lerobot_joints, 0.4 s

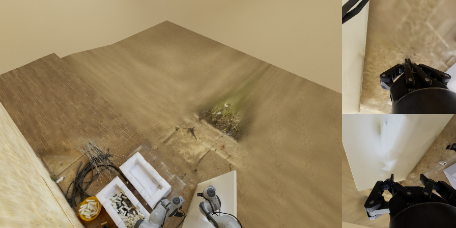R joints 42 -16 -41 -147 -19 143 21, 475 -281 217, 17 -1 -99, 8 100 0, 88. L joints -9 22 -23 -135 19 154 -36, 418 2 28, 0 -1 -100, 19 98 -1, 5. Camera 81 79 2026, 63 -5 -78, -7 -100 0
{"right_j1.pos": 41.8, "right_j2.pos": -15.5, "right_j3.pos": -41.0, "right_j4.pos": -146.9, "right_j5.pos": -19.1, "right_j6.pos": 143.1, "right_j7.pos": 21.2, "right_grip.pos": 100, "left_j1.pos": -9.0, "left_j2.pos": 22.2, "left_j3.pos": -23.2, "left_j4.pos": -135.3, "left_j5.pos": 19.0, "left_j6.pos": 154.4, "left_j7.pos": -35.9, "left_grip.pos": 6}

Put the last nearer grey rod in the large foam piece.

{"right_j1.pos": 41.8, "right_j2.pos": -15.5, "right_j3.pos": -41.0, "right_j4.pos": -146.9, "right_j5.pos": -19.1, "right_j6.pos": 143.1, "right_j7.pos": 21.2, "right_grip.pos": 100, "left_j1.pos": -7.8, "left_j2.pos": 20.2, "left_j3.pos": -24.3, "left_j4.pos": -135.6, "left_j5.pos": 17.3, "left_j6.pos": 153.0, "left_j7.pos": -34.4, "left_grip.pos": 0}
